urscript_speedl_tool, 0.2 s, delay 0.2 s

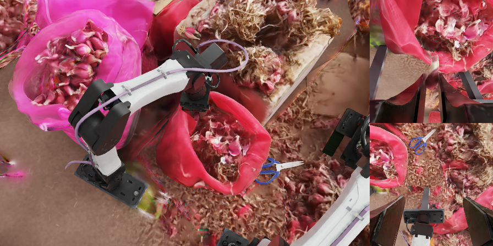R 359 767 191, 24 88 40, 87 -1 -50, 87. L 38 989 374, 17 98 6, 97 -15 -20, 17. Camera 1385, 0 94 33, 100 0 0

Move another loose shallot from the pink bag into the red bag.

speedl(in_tool([0.000, 0.000, 0.000, 0.00, 0.00, 0.00]), a=5) # right
rq_move(0) # right
speedl(in_tool([-0.025, 0.065, 0.089, 0.05, -0.01, -0.15]), a=5) # left
rq_move(226) # left
